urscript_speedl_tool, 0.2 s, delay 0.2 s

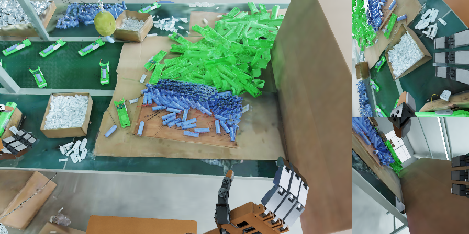R 212 726 251, 2 34 94, -100 0 2, 114, tips -129 -30 147, -226 -162 111, -204 -195 108, -176 -221 96. L -657 725 498, 38 29 88, 54 70 -47, 78, tips -134 51 135, -173 142 126, -147 169 125, -118 191 115. Camera 884, -2 83 56, 100 3 0

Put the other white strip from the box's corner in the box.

speedl(in_tool([0.000, 0.000, 0.000, 0.00, 0.00, 0.00]), a=5) # right
rq_move(0) # right
set_thumb([0.000, 0.000, 0.000]) # right
set_index([0.000, 0.000, 0.000]) # right
set_middle([0.000, 0.000, 0.000]) # right
set_ring([0.000, 0.000, 0.000]) # right
speedl(in_tool([0.109, -0.012, 0.071, -0.77, 0.72, 0.49]), a=5) # left
rq_move(92) # left
set_thumb([0.000, 0.000, 0.000]) # left
set_index([0.000, 0.000, 0.000]) # left
set_middle([0.000, 0.000, 0.000]) # left
set_ring([0.000, 0.000, 0.000]) # left
